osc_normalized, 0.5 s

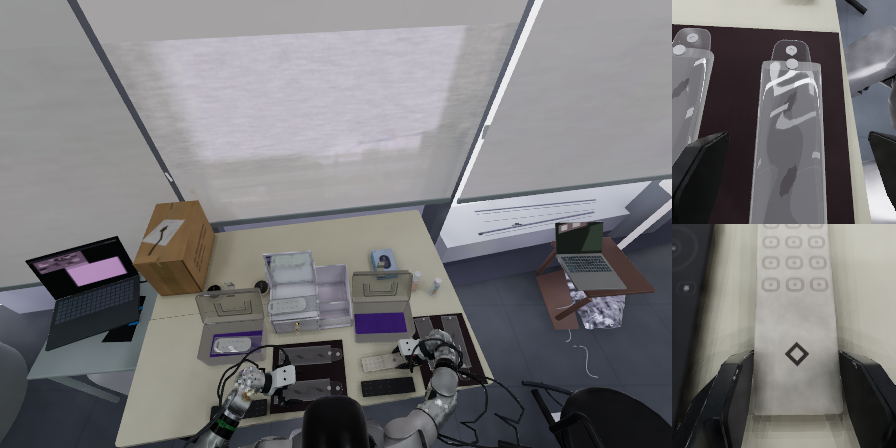R 253 -212 14, -5 70 -71, 100 7 0, 44. L 180 104 79, 2 -75 -66, -100 -5 3, 74. Camera -46 6 1071, 65 -4 -76, -7 -100 0

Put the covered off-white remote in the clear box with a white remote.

[-0.001, 0.002, -0.001, 0.000, 0.000, 0.000, 0.32, -0.021, -0.051, -0.022, 0.029, -0.001, -0.068, -0.89]
